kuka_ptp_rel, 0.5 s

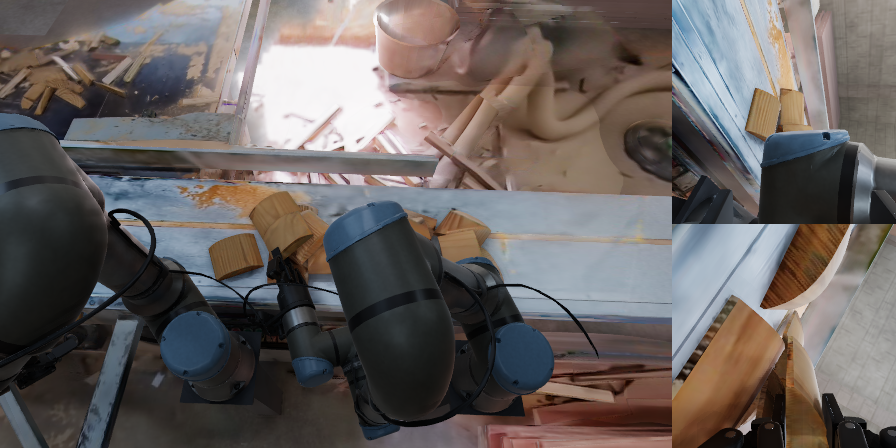R joints 18 -129 -140 6 11 -37, 255 186 161, 91 36 -19, -3 51 86, 28. L joints 42 -93 -115 -129 82 86, 18 535 305, 73 -57 -37, 29 -23 93, 88. Camera -158 44 1037, 50 1 -86, 4 -100 1

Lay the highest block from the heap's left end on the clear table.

R: PTP_REL {A1 -0.06, A2 1.62, A3 0.29, A4 -1.71, A5 0.02, A6 -0.32}
R: GRIP(0.0)
